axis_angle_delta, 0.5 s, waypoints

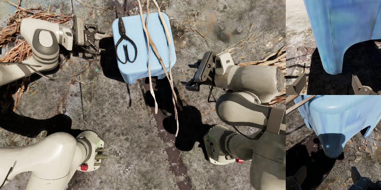R 352 -150 183, 26 51 -82, 88 -47 0, 88. L 563 256 102, 5 -83 -55, -99 1 -10, 88. Camera 211 82 861, 7 -3 -100, -4 -100 3

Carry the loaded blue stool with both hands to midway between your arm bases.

right position: 3.4 5.5 -2.1
left position: 0.3 -7.1 -4.7; rotation: 0.25 0.58 -0.78 0.3
